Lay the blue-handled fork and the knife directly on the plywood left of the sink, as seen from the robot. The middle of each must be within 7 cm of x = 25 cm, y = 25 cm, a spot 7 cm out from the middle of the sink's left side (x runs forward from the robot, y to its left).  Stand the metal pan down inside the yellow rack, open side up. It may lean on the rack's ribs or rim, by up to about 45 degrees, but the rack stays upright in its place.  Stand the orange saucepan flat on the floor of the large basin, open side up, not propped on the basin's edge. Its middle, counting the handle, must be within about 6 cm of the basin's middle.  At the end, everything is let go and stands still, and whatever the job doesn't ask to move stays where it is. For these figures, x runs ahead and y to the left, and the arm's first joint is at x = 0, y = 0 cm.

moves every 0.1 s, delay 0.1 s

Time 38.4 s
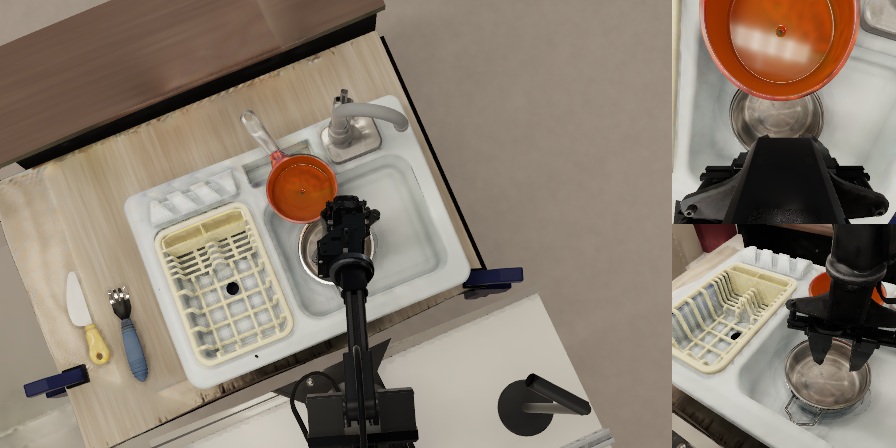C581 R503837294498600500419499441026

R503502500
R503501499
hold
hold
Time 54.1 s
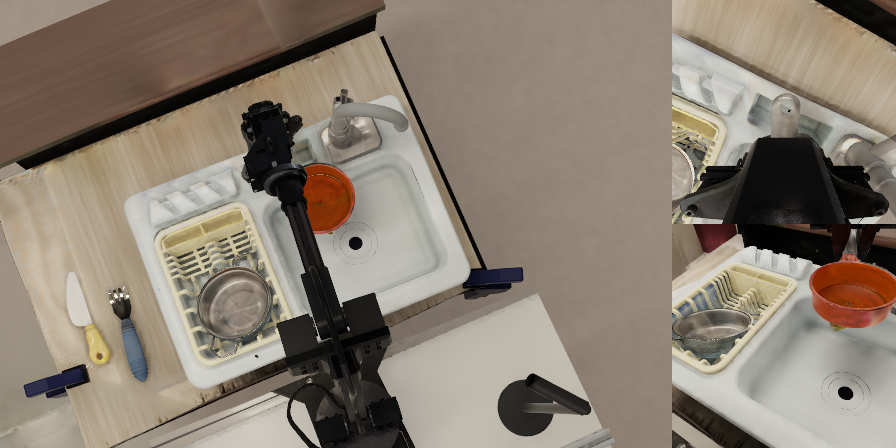C581 R483828317499600500435499424020

R519506471500490499490
R520508470500490499490
R522508467500490499490
R514505480500495500490
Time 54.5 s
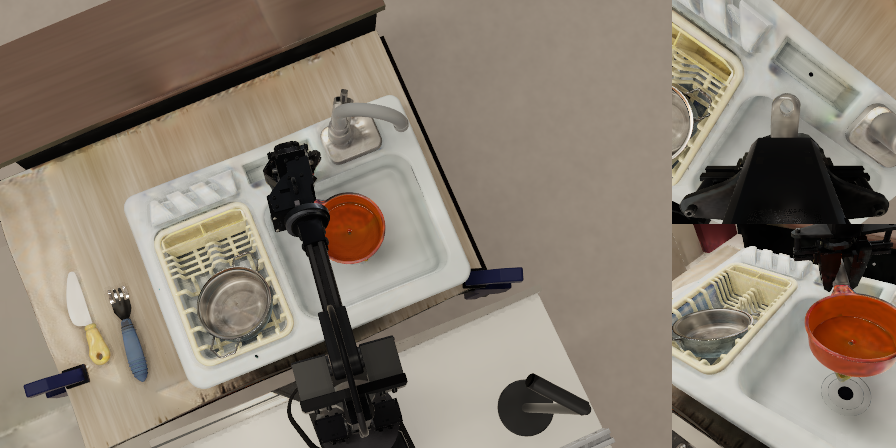C581 R490830305499600499449499414020

R509509487500492499490
R509515487500485498490
R508526489499489498490
R504530496500496499490
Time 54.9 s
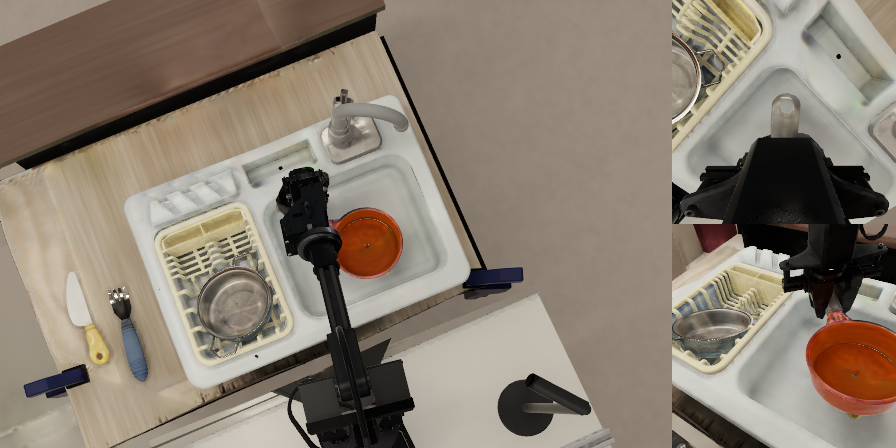C581 R493834301499600500462500408020

R502529498
R503522497
R502519496
R502518498
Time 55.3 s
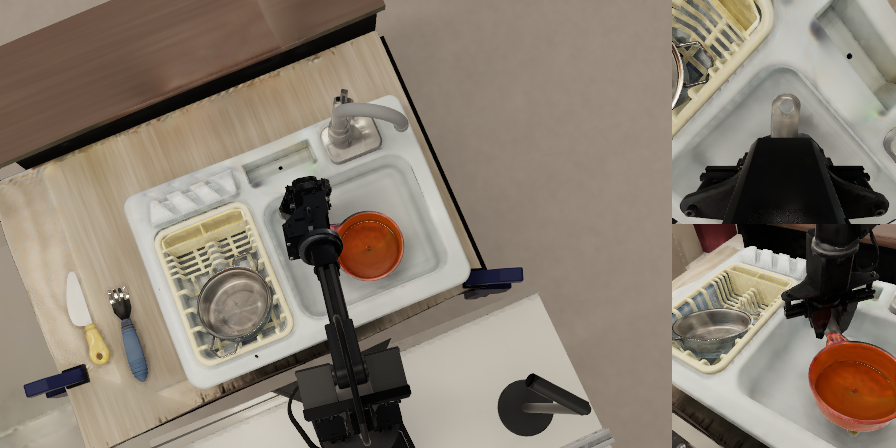C581 R493840301499600502463502407020

R502518497
R502516497
R502514497
R502514497
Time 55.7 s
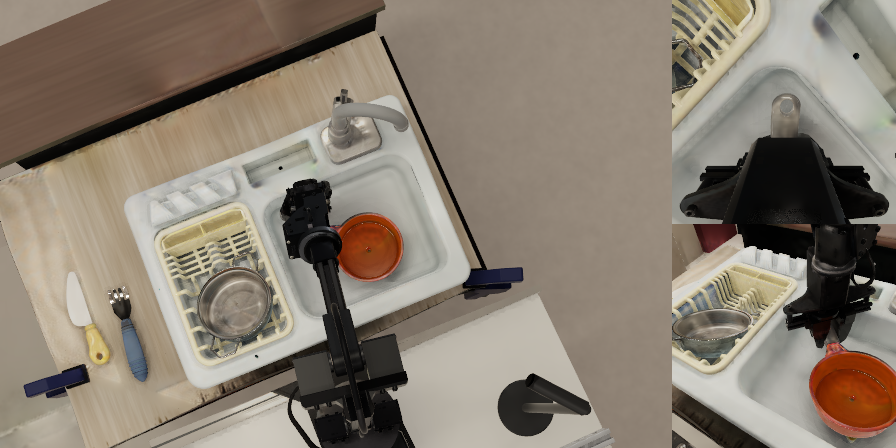C581 R493845301500600502463501407020

R502513497
R502511497
R502507497499499500514
R502506497499499500514
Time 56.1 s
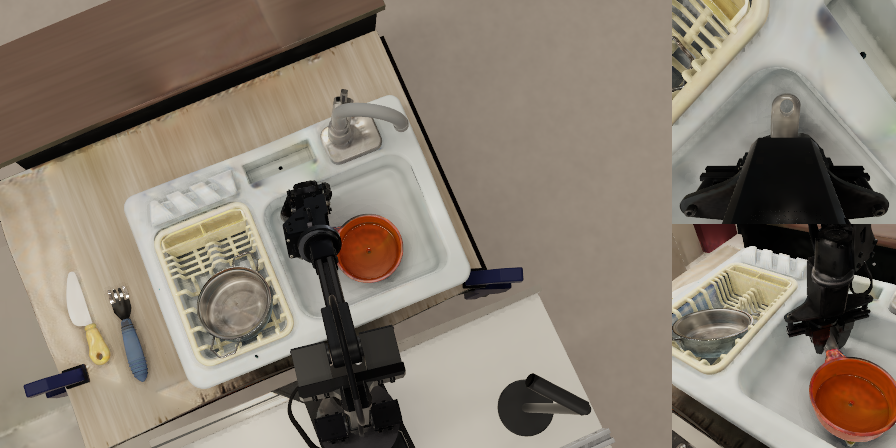C581 R493847301500600501464501407020

R502505497499500499512
R502505498
R502505497
R501505498
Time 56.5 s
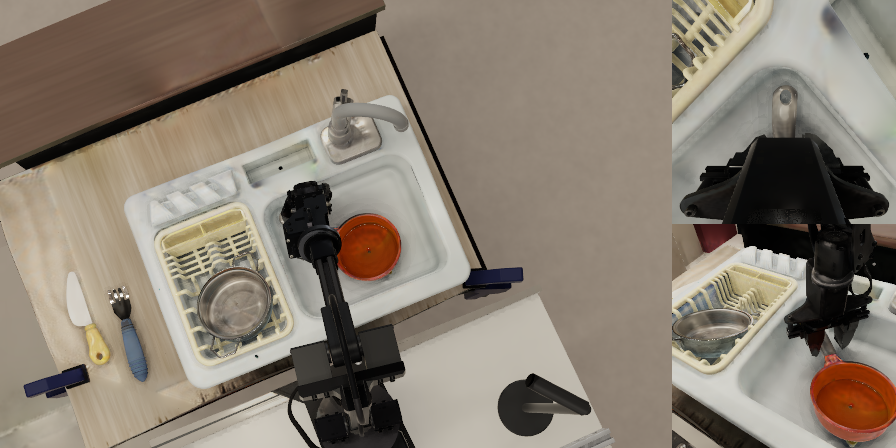C581 R493848301500600501464501407032

R501503499
R501500501
R500498502
R500498502
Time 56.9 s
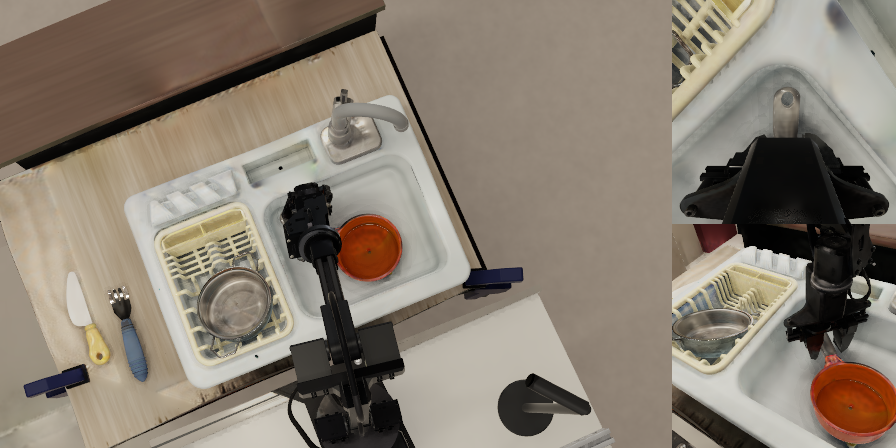C581 R493848301500600501464501407032

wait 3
R500487502
R500475502
R498457500501500501512
R496443498503500501512
R491448481503500501514
